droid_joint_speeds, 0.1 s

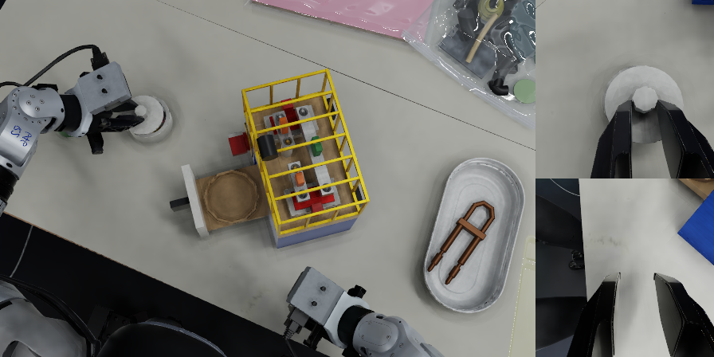R joints -56 -87 72 -42 58 23 22, 178 -69 62, 11 66 -74, 99 -17 0, 24. L joints -42 71 -31 21 -40 20 -47, 337 244 61, 47 -51 -71, -74 -68 0, 17. Camera 101 -53 940, 24 9 -97, 37 -93 0

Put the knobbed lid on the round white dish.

[0.00, 0.00, 0.00, 0.00, 0.00, 0.00, 0.00, 0.69, -0.08, -0.08, -0.04, 0.07, 0.06, 0.00, 0.02, 1.00]
